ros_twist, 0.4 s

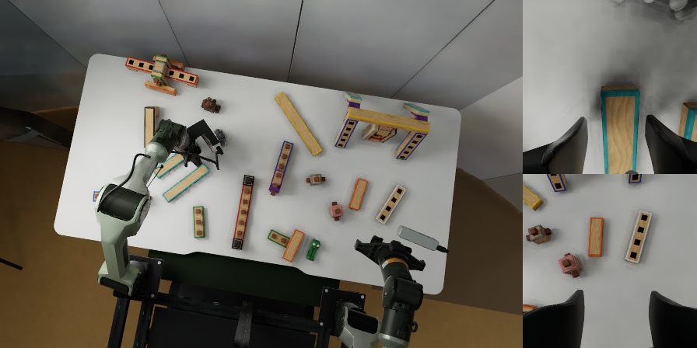R 216 -335 239, 44 -4 -90, -13 -99 -2, 46. L 389 235 24, 1 0 -100, -68 -73 0, 49. Camera 210 -23 1295, 11 2 -99, 18 -98 0

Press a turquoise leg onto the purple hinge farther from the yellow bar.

right_twist: {linear: {x: 0.000, y: 0.000, z: 0.000}, angular: {x: 0.00, y: 0.00, z: 0.00}}
right_gripper: {position: 0.047}
left_twist: {linear: {x: 0.000, y: -0.002, z: -0.002}, angular: {x: 0.00, y: 0.00, z: 0.00}}
left_gripper: {position: 0.048}
